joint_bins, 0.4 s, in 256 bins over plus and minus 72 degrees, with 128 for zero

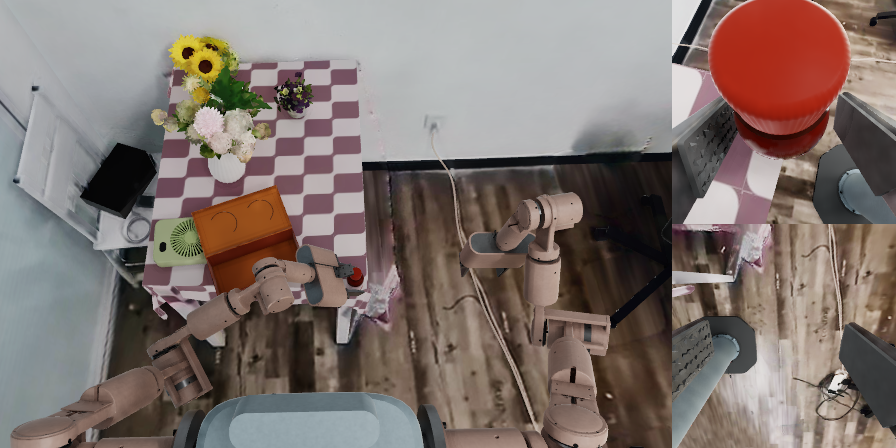R joints -53 66 90 -104 30 138 10, 427 -414 130, 2 -1 -100, -2 -100 1, 82. L joints -114 -105 150 -84 -22 69 11, 434 -101 50, 16 -62 -76, -97 -25 0, 61. Camera 6 -26 1285, 43 -2 -90, -2 -100 1

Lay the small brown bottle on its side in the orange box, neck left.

128 128 128 128 128 128 128 255 128 128 128 128 128 128 128 150
